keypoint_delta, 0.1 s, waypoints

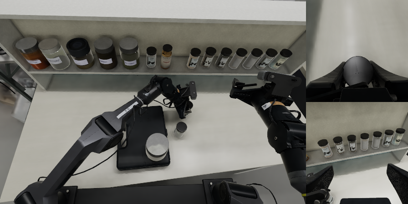R 333 388 302, 16 40 90, 98 1 -18, 99. L 185 625 352, 63 78 1, 1 1 -100, 42. Camera 694, 3 86 52, 100 -3 0

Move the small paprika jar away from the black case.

R501500500503500499494501502 L501508501504496545503496461
